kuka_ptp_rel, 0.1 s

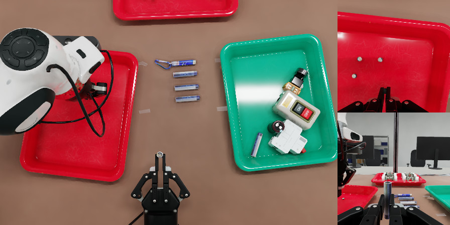R joints 65 50 23 -111 -104 78 155, 306 15 108, 100 -1 -1, -1 -100 0, 12. L joints -17 26 -17 -122 12 146 -41, 469 197 53, 1 0 -100, -3 -100 0, 8. Camera 307 -18 865, 14 2 -99, -2 -100 -2

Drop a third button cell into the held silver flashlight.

R: GRIP(0.3)
L: PTP_REL {A1 -1.52, A2 -1.74, A3 -1.19, A4 0.18, A5 -0.76, A6 -1.85, A7 -2.10}
L: GRIP(1.7)
